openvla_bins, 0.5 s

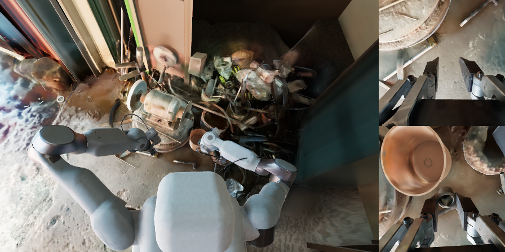R 84 133 1398, -8 20 98, 78 62 -7, 25. L -204 143 1278, 11 29 95, 67 69 -29, 29. Camera 1503, 2 -40 -92

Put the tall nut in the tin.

115 87 150 140 125 130 0 128 128 128 128 128 128 76
